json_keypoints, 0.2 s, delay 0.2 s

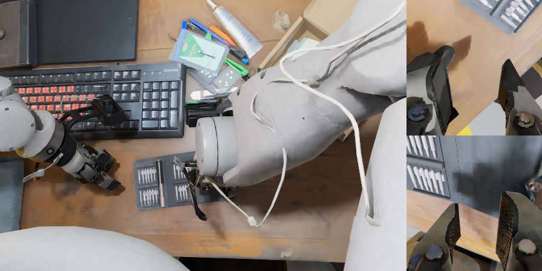R 210 -25 35, -14 32 -94, 14 -93 -34, 28. L 212 171 56, -29 -31 -90, -56 -71 43, 31. Camera 152 -201 854, 17 23 -96, 5 -97 -23
{"right": {"points": [225.7, -63.7, 147.8, 206.1, -2.9, 43.5, 212.9, -47.1, 27.3]}, "left": {"points": [246.9, 208.6, 164.2, 197.8, 152.9, 66.6, 226.5, 189.0, 44.9]}}

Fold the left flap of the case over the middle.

{"right": {"points": [225.5, -63.4, 148.0, 205.9, -2.7, 43.7, 212.8, -46.9, 27.5]}, "left": {"points": [242.0, 213.6, 146.1, 205.1, 135.4, 58.9, 221.5, 176.3, 31.0]}}
